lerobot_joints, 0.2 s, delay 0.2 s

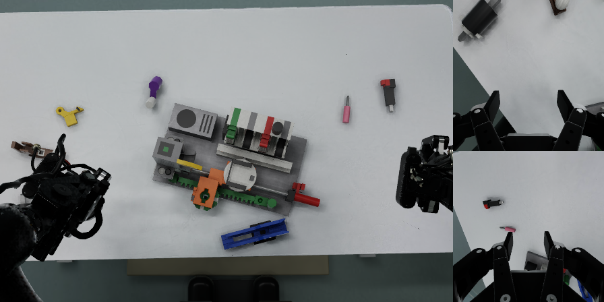R joints 130 -51 -69 104 -123 17 22, 371 -342 203, 35 0 -94, -93 11 -35, 48. L joints -113 26 65 -101 -40 11 29, 314 312 111, 5 18 -98, 84 -54 -6, 78. Camera 186 27 1243, 21 0 -98, -1 -100 0
{"right_j1.pos": 130.3, "right_j2.pos": -50.8, "right_j3.pos": -69.3, "right_j4.pos": 103.9, "right_j5.pos": -123.1, "right_j6.pos": 16.7, "right_j7.pos": 21.7, "right_grip.pos": 54, "left_j1.pos": -113.1, "left_j2.pos": 25.9, "left_j3.pos": 64.7, "left_j4.pos": -100.5, "left_j5.pos": -39.8, "left_j6.pos": 10.5, "left_j7.pos": 29.1, "left_grip.pos": 88}

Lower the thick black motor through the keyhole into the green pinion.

{"right_j1.pos": 130.3, "right_j2.pos": -50.8, "right_j3.pos": -69.3, "right_j4.pos": 103.9, "right_j5.pos": -123.1, "right_j6.pos": 16.7, "right_j7.pos": 21.7, "right_grip.pos": 55, "left_j1.pos": -110.0, "left_j2.pos": 32.5, "left_j3.pos": 71.7, "left_j4.pos": -94.1, "left_j5.pos": -52.1, "left_j6.pos": 14.1, "left_j7.pos": 27.7, "left_grip.pos": 89}
